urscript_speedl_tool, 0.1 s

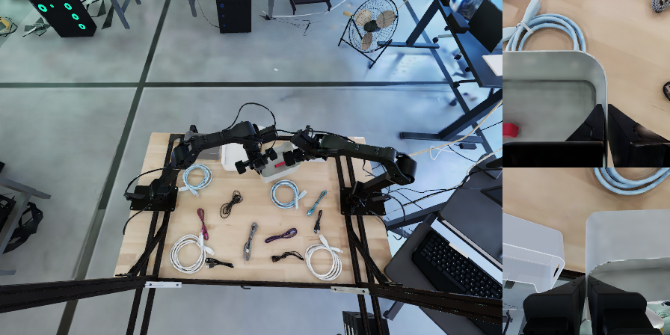R 202 870 475, -26 89 39, -91 -9 -39, 1. L 33 866 386, 25 89 -38, -92 10 -39, 2. Camera 1027, -1 90 43, 100 1 0

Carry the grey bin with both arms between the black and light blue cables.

speedl(in_tool([0.000, 0.055, -0.007, -0.23, 0.04, -0.39]), a=5) # right
rq_move(255) # right
speedl(in_tool([0.083, 0.044, 0.027, 0.21, 0.02, -0.37]), a=5) # left
rq_move(255) # left
